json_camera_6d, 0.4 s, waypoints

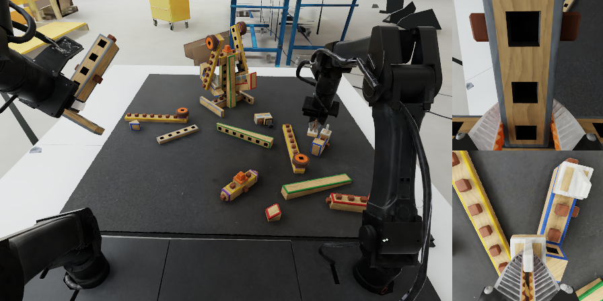R 291 -78 804, 3 68 73, 93 24 -27, 5. L -305 -99 478, -3 7 100, 87 49 -1, 31. Camera 557, 1 -77 -64
{"right": {"position": [0.291, -0.078, 0.804], "rotation": [0.361, -0.687, 0.631, 0.932, 0.245, -0.266], "gripper": 0.005}, "left": {"position": [-0.305, -0.099, 0.478], "rotation": [0.491, -0.868, 0.074, 0.871, 0.491, -0.013], "gripper": 0.031}}

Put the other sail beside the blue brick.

{"right": {"position": [0.323, -0.087, 0.808], "rotation": [0.496, -0.716, 0.491, 0.861, 0.331, -0.387], "gripper": 0.000}, "left": {"position": [-0.306, -0.098, 0.479], "rotation": [0.491, -0.867, 0.084, 0.871, 0.491, -0.019], "gripper": 0.019}}
